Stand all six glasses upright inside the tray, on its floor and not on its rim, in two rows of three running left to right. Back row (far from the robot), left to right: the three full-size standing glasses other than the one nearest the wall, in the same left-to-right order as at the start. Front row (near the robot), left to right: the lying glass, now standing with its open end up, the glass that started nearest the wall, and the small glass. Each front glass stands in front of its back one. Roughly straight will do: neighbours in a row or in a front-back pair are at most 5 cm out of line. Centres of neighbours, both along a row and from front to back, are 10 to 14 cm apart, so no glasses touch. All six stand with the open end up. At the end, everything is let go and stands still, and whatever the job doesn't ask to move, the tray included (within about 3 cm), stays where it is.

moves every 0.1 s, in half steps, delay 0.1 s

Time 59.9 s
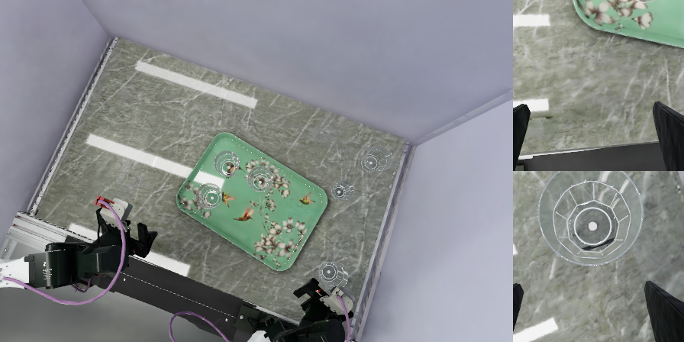C581 R546752204550565556575500433086 L418727252538571559591480465086

R537564528502490496500
R546544534505488488500
R550530539507486484500
R542512532507488482500
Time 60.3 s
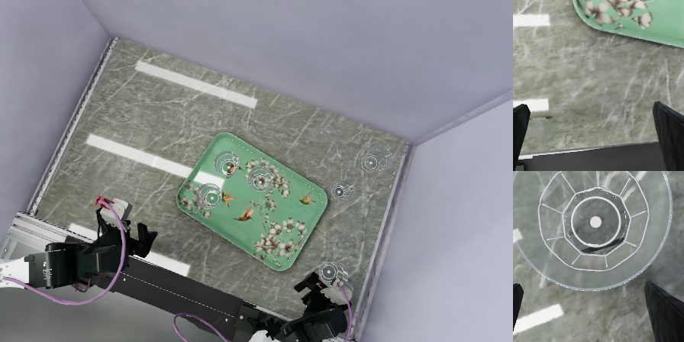C581 R547766206544570556576503435086 L418727252538571559591480465086

R540500532509488482500
R538496532509486482500
R535498530507486484500
R527500525505486488500
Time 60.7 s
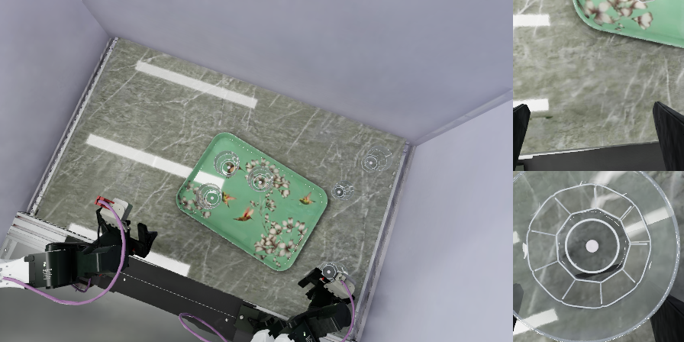C581 R551770210543568559579503439086 L418727252538571559591480465086

R523500523504488490500
R521500521504488490500
R521498523505488488500
R517496517504490490500
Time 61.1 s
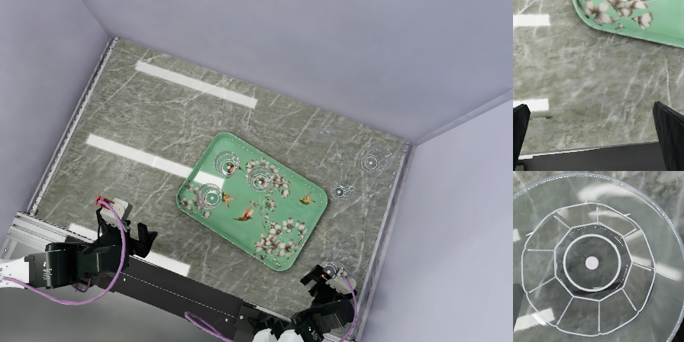C581 R553772212541568561582503443086 L418727252538571559591480464086

R515496517502490490500
R515496515502490492500
R513498515502490492500
R511496511502494494500
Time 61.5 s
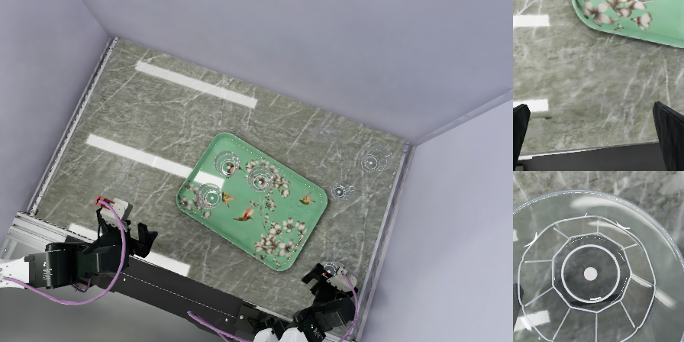C581 R553773213539568562583502445086 L419727252538571559591480464086

R511490511504494492500
R512488509504496492500
R510490508502496492500
R508490508502496494500
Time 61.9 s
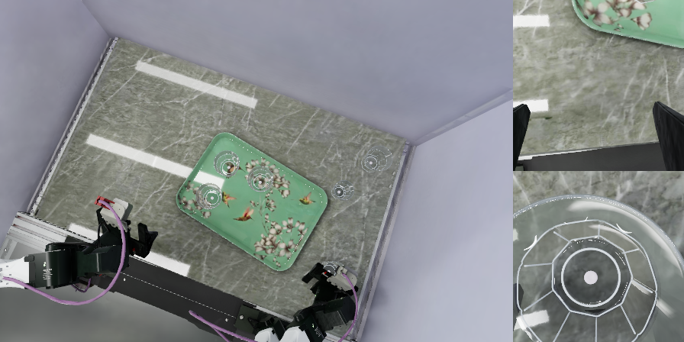C581 R554774214539567563584502446086 L419727252538571559591480464086

R508492506502496494500
R506494502
R504496502
hold
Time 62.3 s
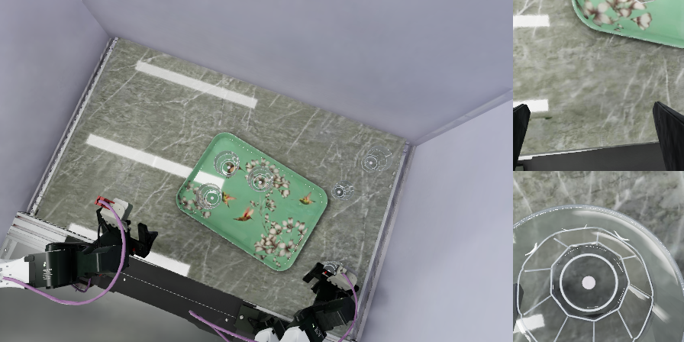C581 R555773214539565565585500448086 L419727252538571559591480464086

hold
hold
hold
R500500500500502502460
R500500500500502502460
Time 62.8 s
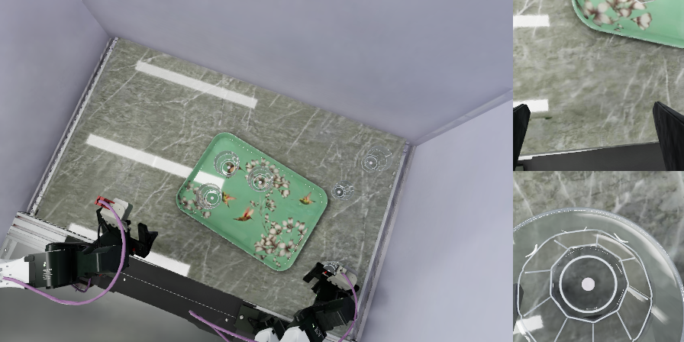C581 R555772215539565565585500448083 L419727252538571559591480464086

R500500500500502502460
R502500498498502500460
R502500498498502500460
R502478498
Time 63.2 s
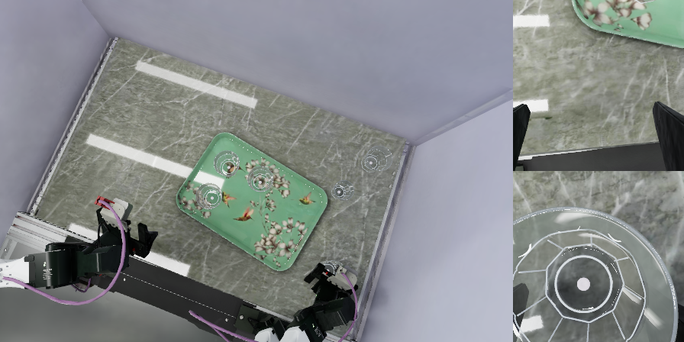C581 R555772215539565565585500448079 L419727252538571559591480464086

R502454498
R493418516500498500490
R486388535500496498490
R482416531
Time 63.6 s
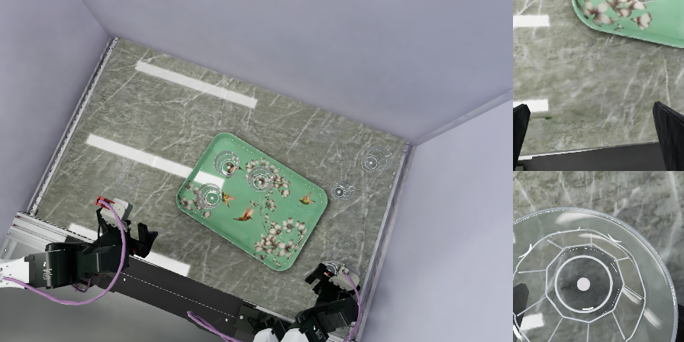C581 R555766216539565565586500449079 L419727252538571559591480464086

R483458513
R489502489494506508490
R493512486494508508490
R498504492498506504490
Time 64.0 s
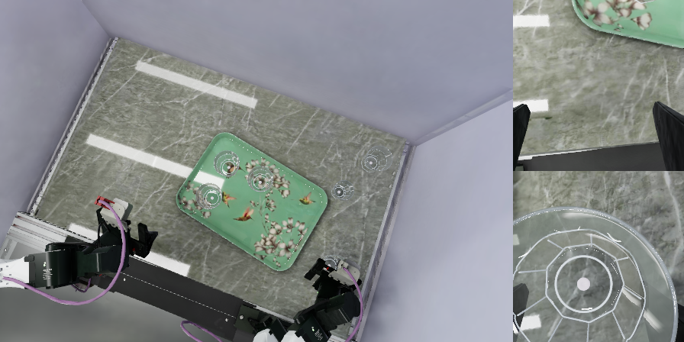C581 R553758220537565567588500452079 L419727252538571559591480464086

R502500494
R502498496
R504496498
R504496498
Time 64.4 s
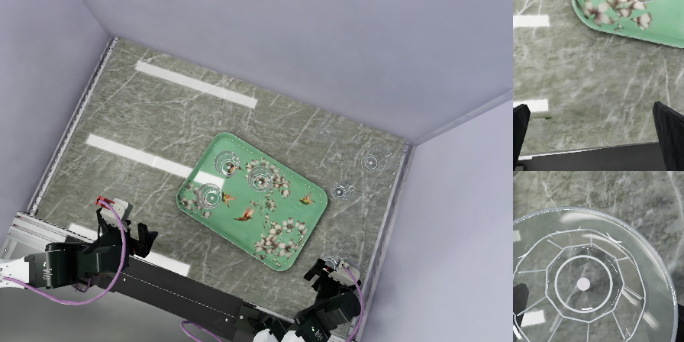C581 R552758219536566566587501451079 L419727252538571559591480464086

R504494500
R504494500
R504494500
R502494500
R502496502
R502496502
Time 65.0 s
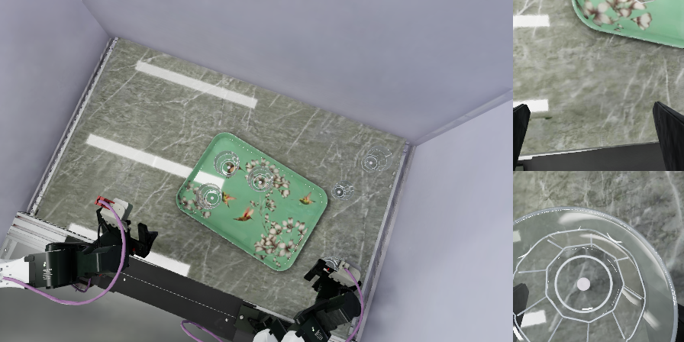C581 R553758219537566565587501450079 L419727252538571559591480464086

hold
hold
R487498529500496498490
R473496557500490498490
R464496580500488498490
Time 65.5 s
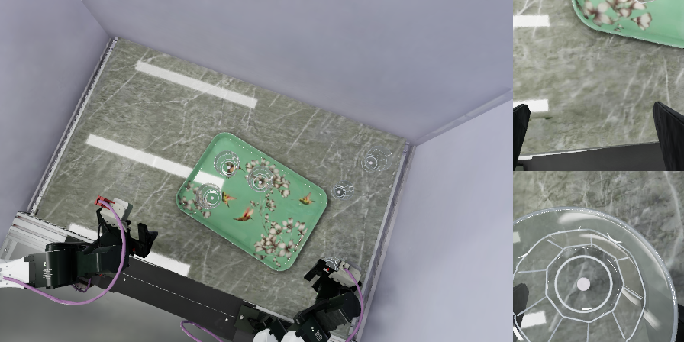C581 R551758221536566565587500451079 L419727252538571559591480464086

R475496567502492498490
R483494563502496498490
R485492567504498496490
R476490585504494496490
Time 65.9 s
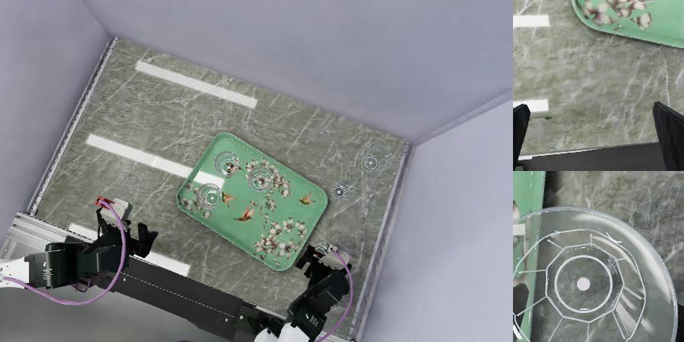C581 R545759231531567567591501457079 L419727252538571559591480464086

R478492573504494496490
R480490571504496496490
R482490573506496496490
R474490587504494496490
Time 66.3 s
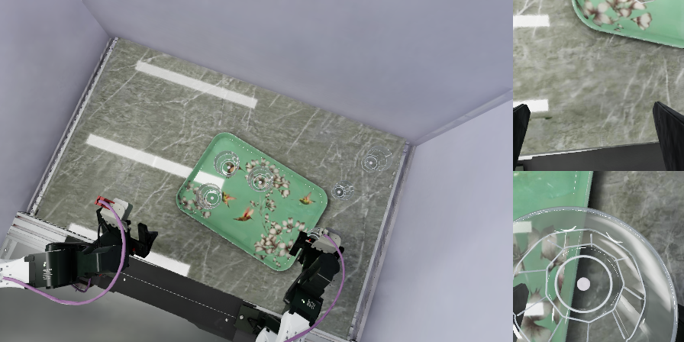C581 R541758240527568569593501463079 L419727252538571559591480464086

R476492573506494496490
R476490571506494496490
R476490575506494496490
R468490589504492496490
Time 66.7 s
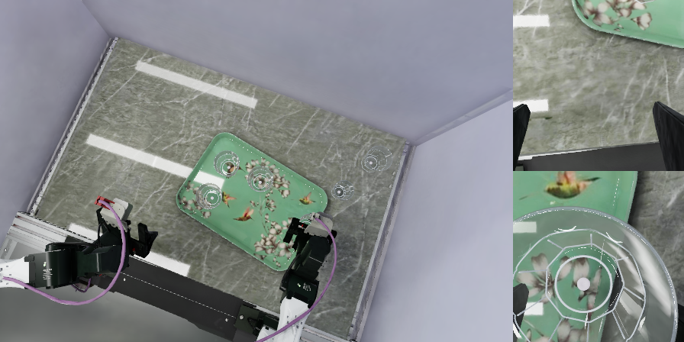C581 R536758250523568570595501468079 L419727252538571559591480464086

R472492575504492496490
R472498571506492496490
R474502571506494496490
R466508584504492496490
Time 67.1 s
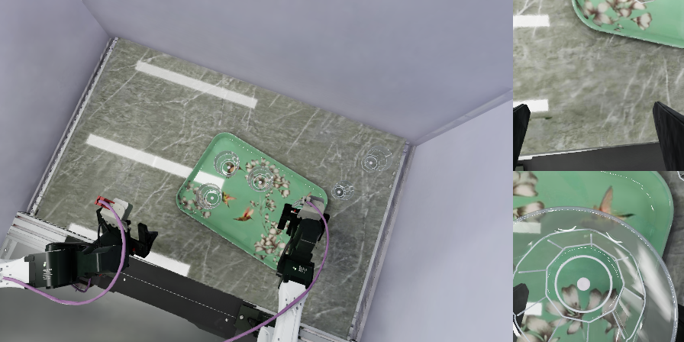C581 R531758262520567571596500473079 L419727252538571559591480464086

R468504573504492496490
R475514559506494496490
R488524541506496496490
R488534537506498498490
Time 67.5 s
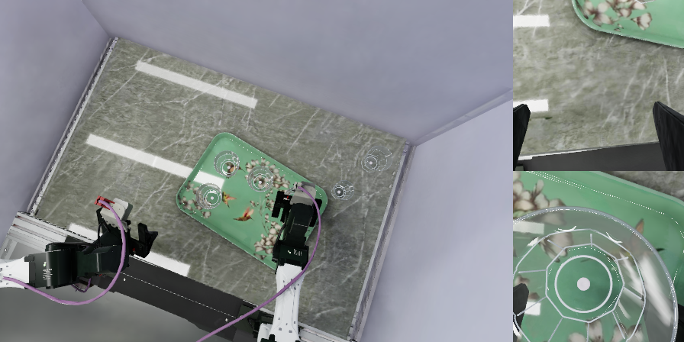C581 R527760270516567572598500478079 L419727252538571559591480464086

R486534535504496498490
R487528527506498498490
R491522520506498496490
R493520514506500496490
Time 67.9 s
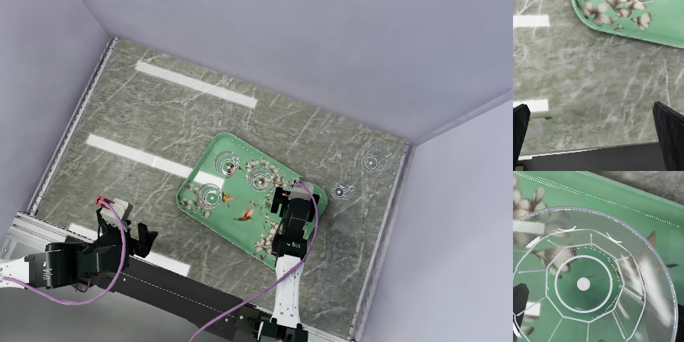C581 R526766274515567572598501479079 L419727252538571559591480464086

R494524508
R492528502
R490534496
R490536496
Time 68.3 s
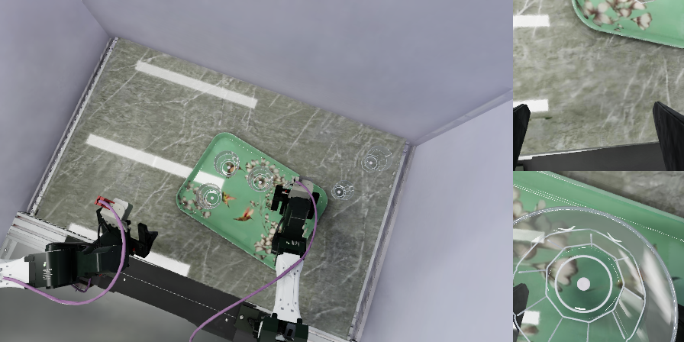C581 R527766276516565574598500479079 L419727252538571559591480464086

R490532496
R490528496
R490522496
R490518496
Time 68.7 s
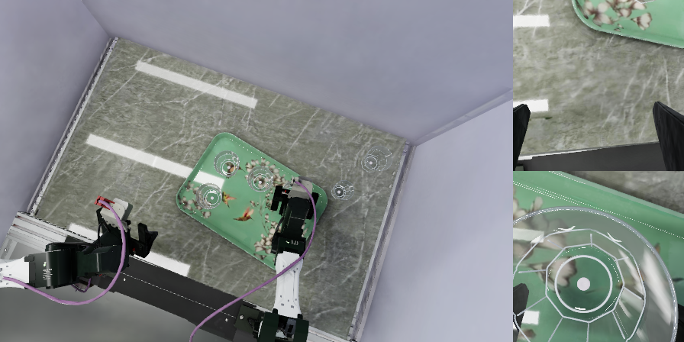C581 R526768276516565574598500479079 L419727252538571559591480464086

R490518494
R490520492
R492518494
R496512496
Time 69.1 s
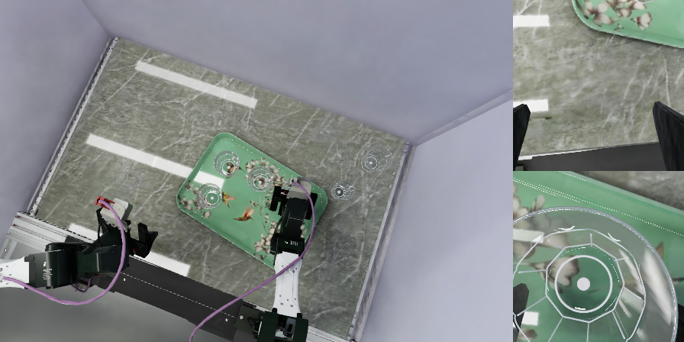C581 R526770275516565574598500479079 L419727252538571559591480464086

hold
hold
hold
hold
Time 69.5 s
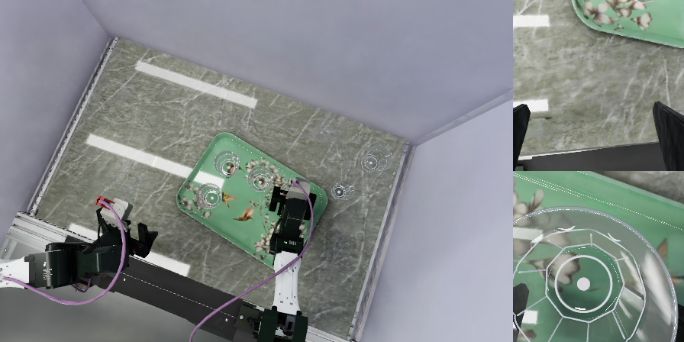C581 R525771275516566574598499479079 L419727252538571559591480464086

hold
R500500500500498500514
R500500500500498500509
R500500500500498500509
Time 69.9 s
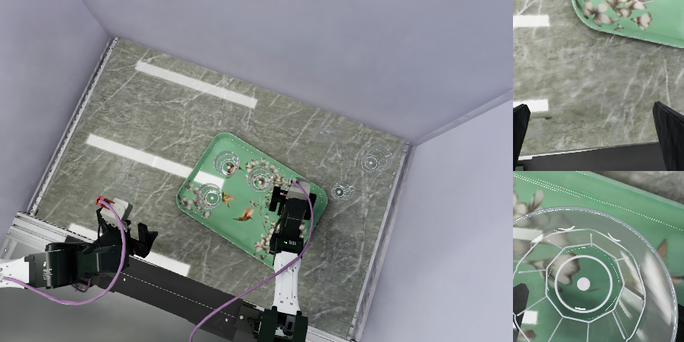C581 R525771275516565574598499479082 L419727252538571559591480464086

hold
R498502496
R500502496
R500502496
R499494486
R495486476
R492476466
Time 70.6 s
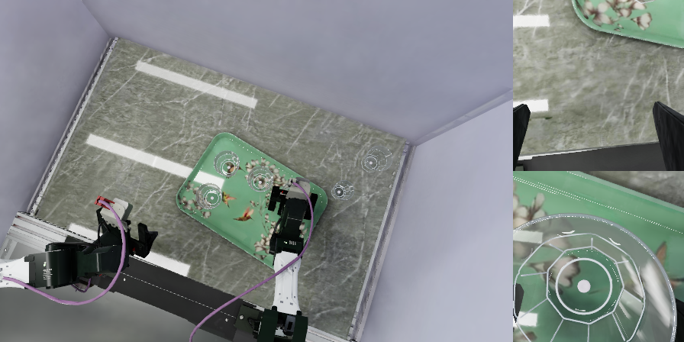C581 R525771275516565574598499479086 L419727252538571559591480464086

R490464461
R490458459
R490462455
R489460447
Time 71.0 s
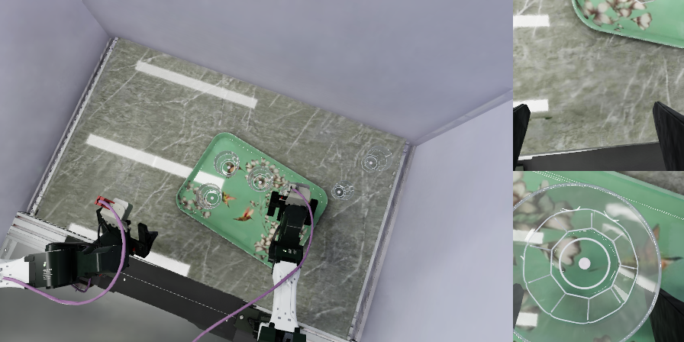C581 R524764270517563575598499479086 L419727252538571559591480464086

R487456439494500502500
R495432432494506502500
R504412422492512502500
R532432452492516502500
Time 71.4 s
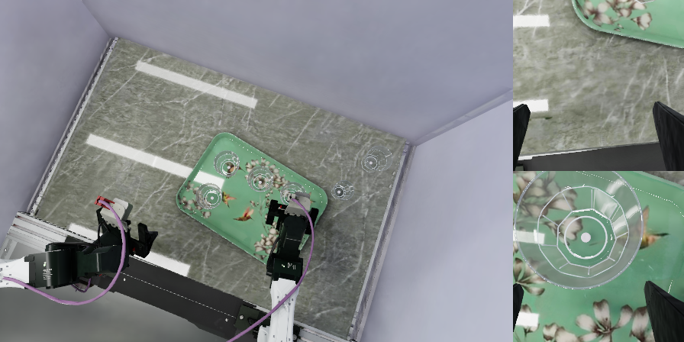C581 R523756264517563576598499479086 L419727252538571559591480464086

R559452487492518504500
R583480516492520504500
R567502515490516504500
R561504525492510504500
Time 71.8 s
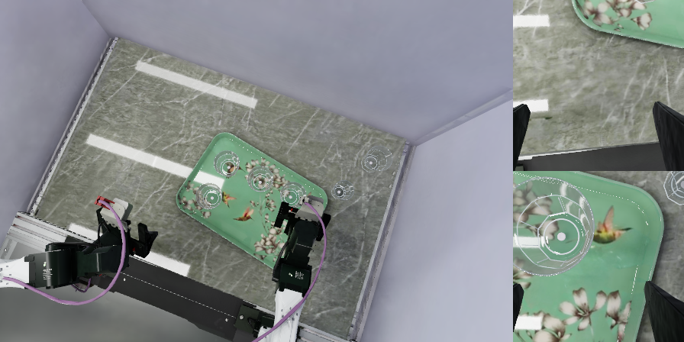C581 R531748262524563574595499470086 L419727252538571559591480464086

R560496535496508502500
R578490548500510500500
R566490539500508500500
R564490541500508500500
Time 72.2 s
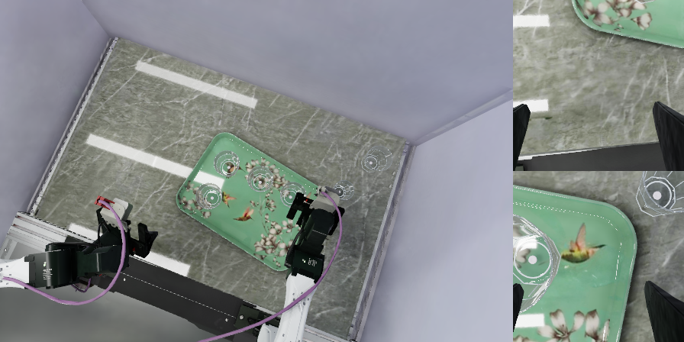C581 R541749266527566570593500464086 L419727252538571559591480464086

R568486547502508498500
R581486554504510498500
R568492539502508500500
R568494539502508500500
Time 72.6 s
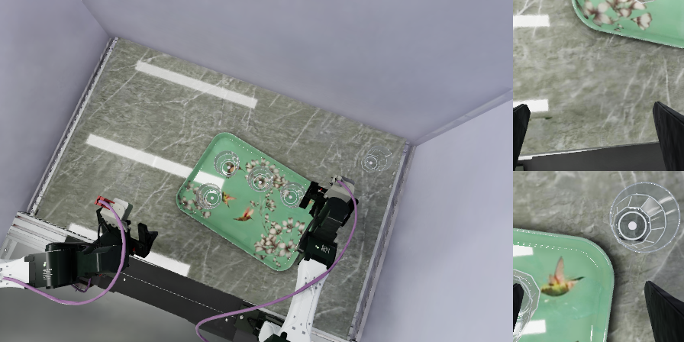C581 R551749273531566568591500459086 L419727252538571559591480464086

R572488544502508498500
R581488554502510498500
R568492539500508500500
R568498533498510502500
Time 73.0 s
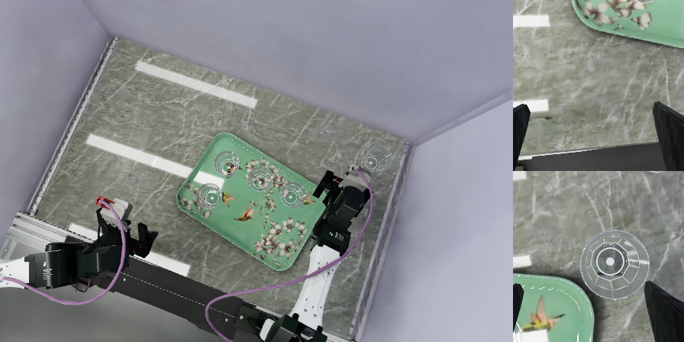C581 R562748280535565568589500455086 L419727252538571559591480464086

R570500534498510502500
R578498540498512502500
R569500531498510502500
R559504523496510502500
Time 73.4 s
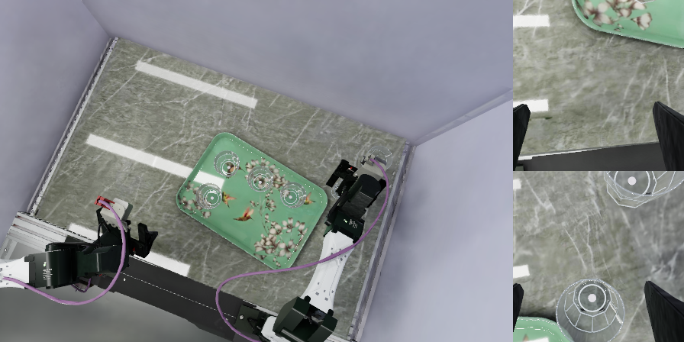C581 R572748287538564566587500451086 L419727252538571559591480464086

R549502516496510502500
R547500518498510502500
R545502514498510502500
R540502508498510502500
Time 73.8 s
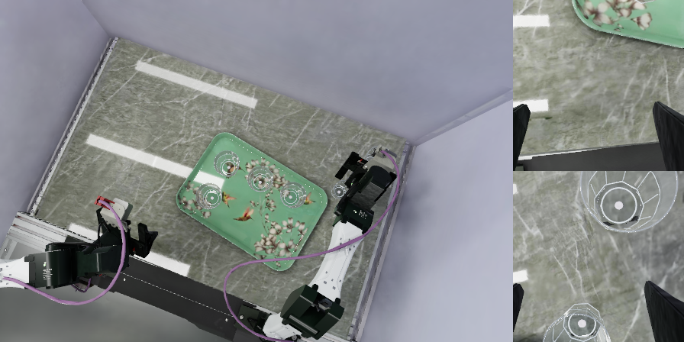C581 R578748292539565565586500449086 L419727252538571559591480464086

R536502504498510502500
R532502502498510502500
R530500501498510502500
R532500504498510502500
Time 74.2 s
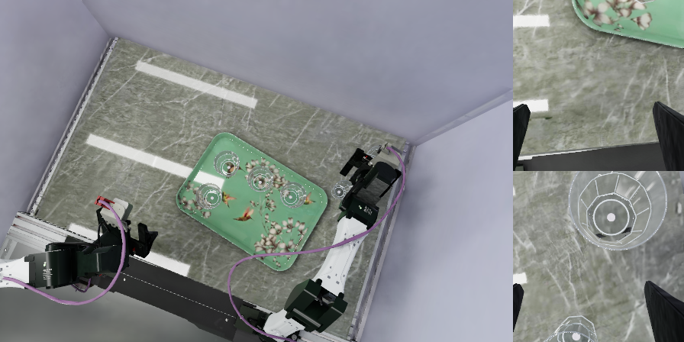C581 R582748294540565565585499448086 L419727252538571559591480464086

R530502503498510502500
R528502499498508502500
R522502495498508502500
R518502493498508502500
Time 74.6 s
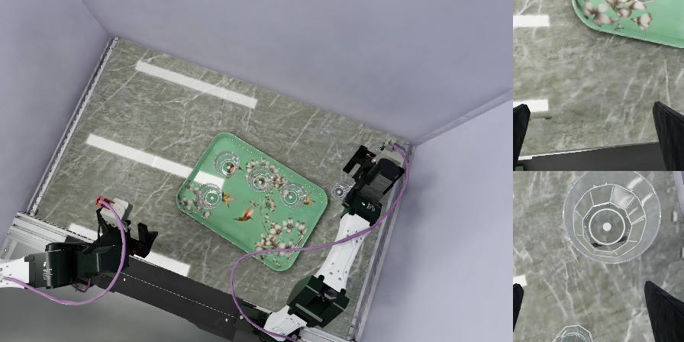C581 R584748295541565564584499446086 L419727252538571559591480464086

R516500493498508502500
R514500495500506502500
R514500495500506502500
R514500495500506502500
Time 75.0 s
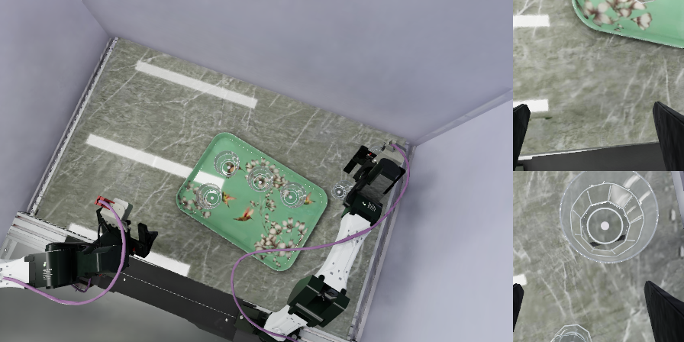C581 R584748295541565564584499446086 L419727252538571559591480464086

R512500495500506502500
R510500496
R504500496
hold
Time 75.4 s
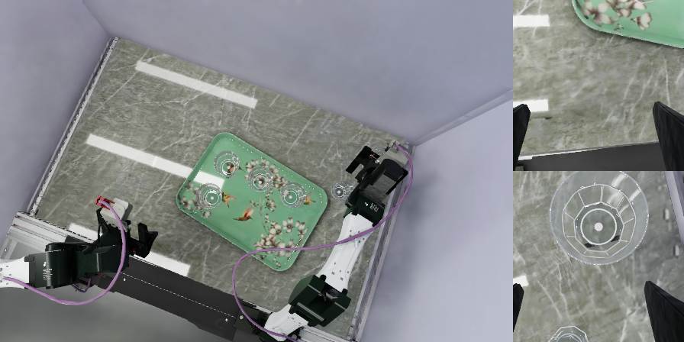C581 R586748295542566563583500444086 L419727252538571559591480464086

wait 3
R506528504500504500500
R512558507500508500500
R518580509500510500500
R523596517498510500500
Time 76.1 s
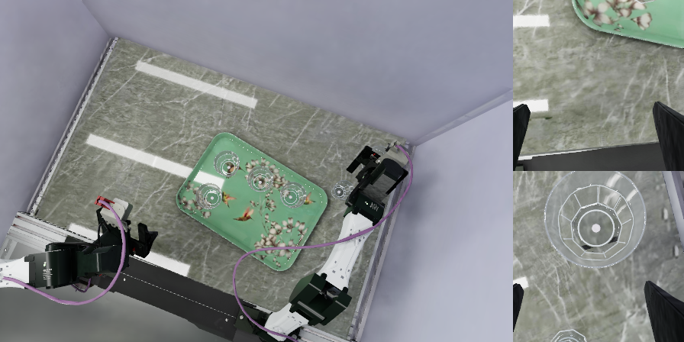C581 R587751295544566561581500442086 L419727252538571559591480464086

R527590525500508500500
R530570532502508498500
R527534529506506494500
R528506533510504493500
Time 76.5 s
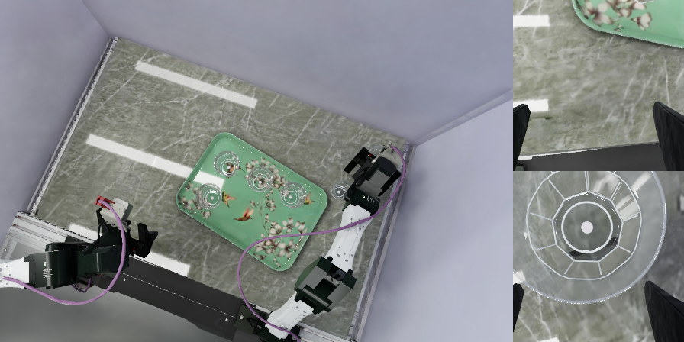C581 R590770297544570556579499438086 L419727252538571559591480464086

R526492533510504493500
R526494535510504493500
R521504527506504494500
R515512519
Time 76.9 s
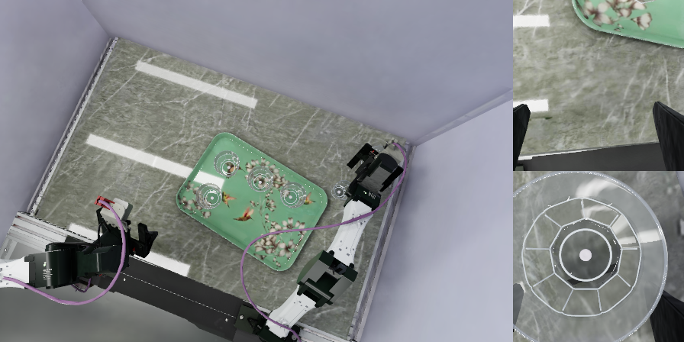C581 R594770301547567557578499437086 L419727252538571559591480464086

R513510519
R513506521
R509502516504502498500
R507504514
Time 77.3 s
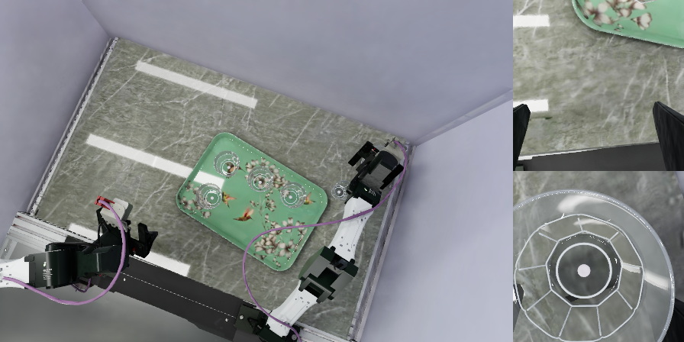C581 R595772302548567557577499436086 L419727252538571559591480464086

R507506512
R506504510
R504504506
hold
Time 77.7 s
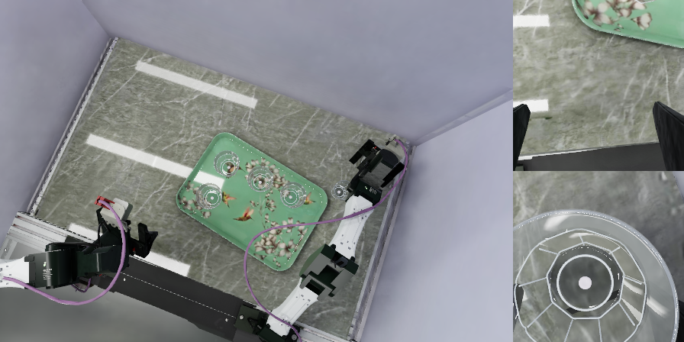C581 R596772304548566558577500436086 L419727252538571559591480464086

hold
hold
R500500502500500500460
R500500502500500500460
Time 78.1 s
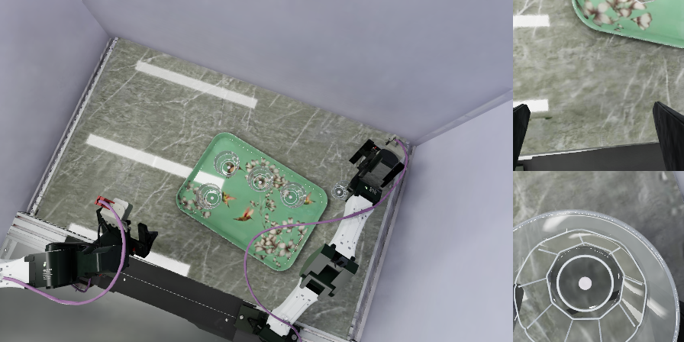C581 R596772304548566558577500436082 L419727252538571559591480464086

R500500502500500500460
R500500500500500500460
R498500500500500500460
R498478500
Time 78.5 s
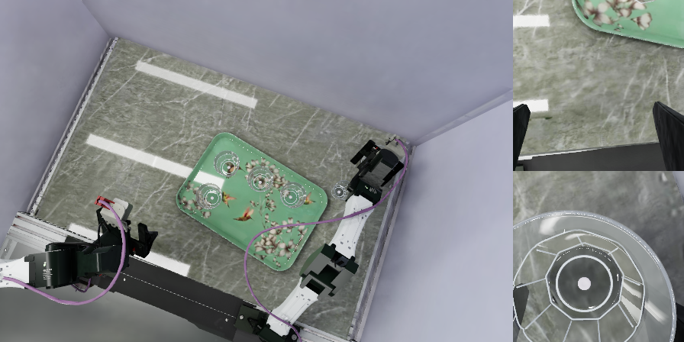C581 R596772304548566557577500436079 L419727252538571559591480464086

R500456500
R498412500500496500490
R500372502502492498490
R500390502502492496490
R498422498502492498490
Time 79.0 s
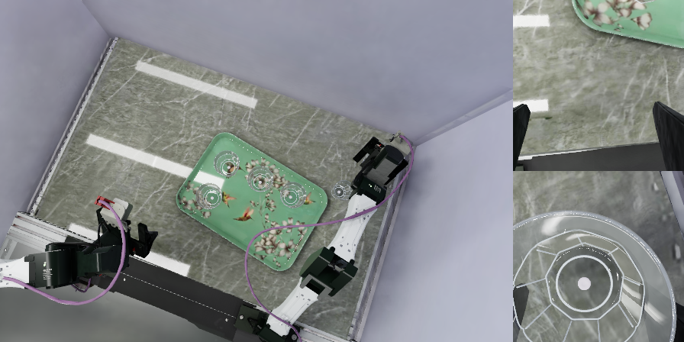C581 R597763305548566557577500436079 L419727252538571559591480464086

R492464492498494500490
R493478490498494500490
R496470496502494498490
R500466500504494496490
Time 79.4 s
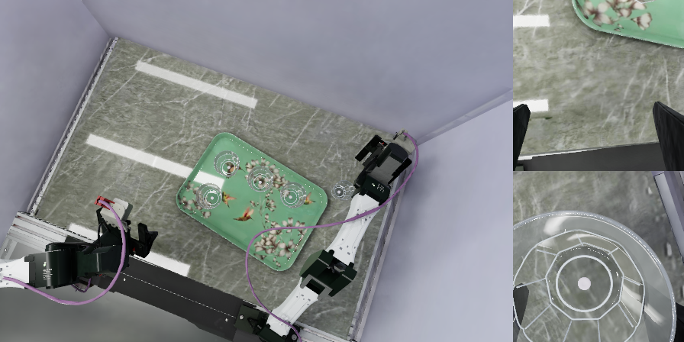C581 R596760304547568556577499436079 L419727252538571559591480464086

R500466502504496496490
R500466502506496496490
R500466502506498496490
R500468502506498496490
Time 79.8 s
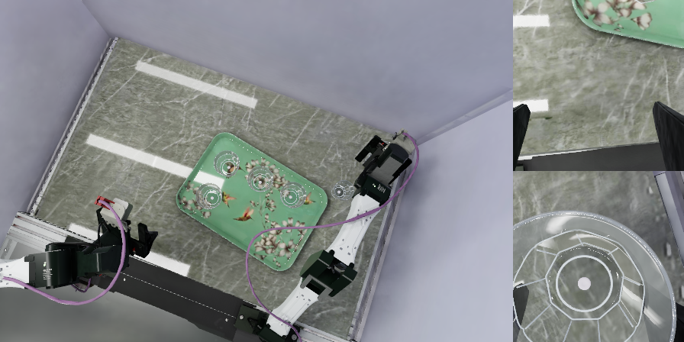C581 R596760304546568557578499438079 L419727252538571559591480464086

R502478502
hold
R500514500
R500520500
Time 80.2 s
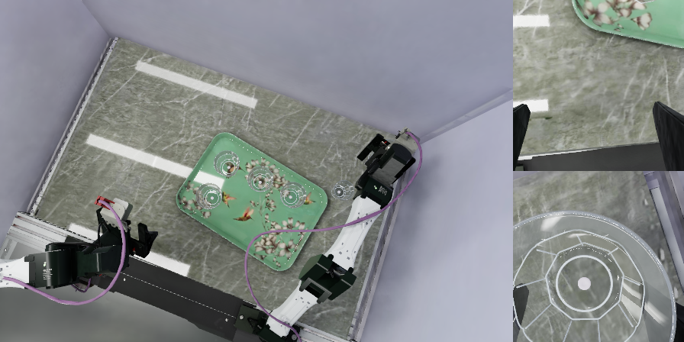C581 R596754304547565559579499438079 L419727252538571559591480464086

R500518500
R502510502
R502506504
R502506502
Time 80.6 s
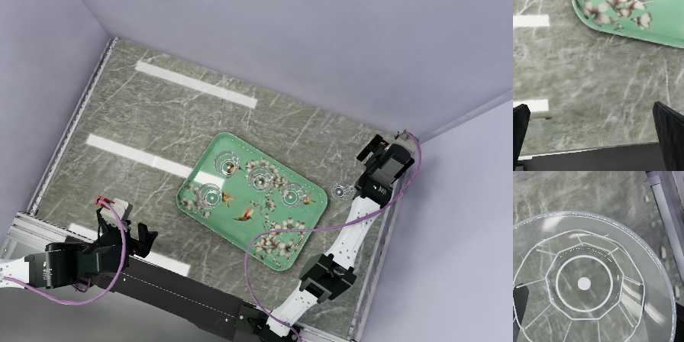C581 R596755304547566559579499438079 L419727252538571559591480464086

R502508502
R502508502
R500508502
R484466495500492500490
R467424488500484500490
R441416479500480500490
R419406470500478500490
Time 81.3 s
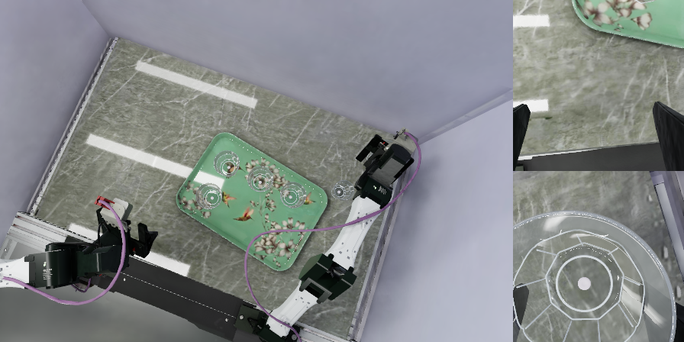C581 R595755304544567560580500441079 L419727252538571559591480464086

R404402465504476498490
R423426476504482498490
R415456484502480498490
R411482488502478498490
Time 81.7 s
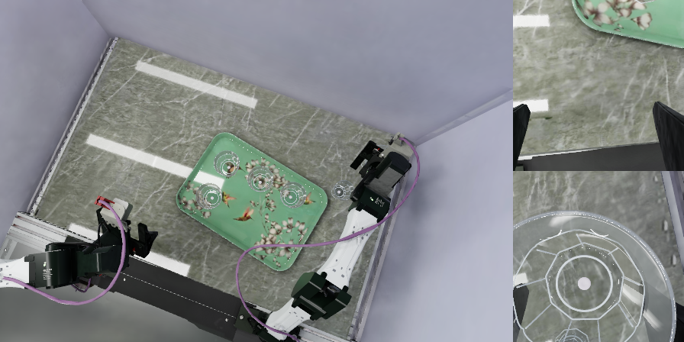C581 R586743298541566563584500446079 L419727252538571559591480464086

R395498475498478500490
R417486484502482500490
R420464490508482496490
R420458490510480494490
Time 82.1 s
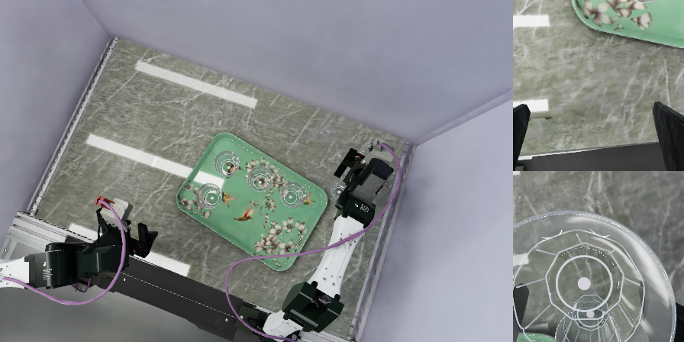C581 R574746293534569564588500453079 L419727252538571559591480464086

R405470477506478496490
R419474484506482498490
R416474488506480498490
R417478484506480498490
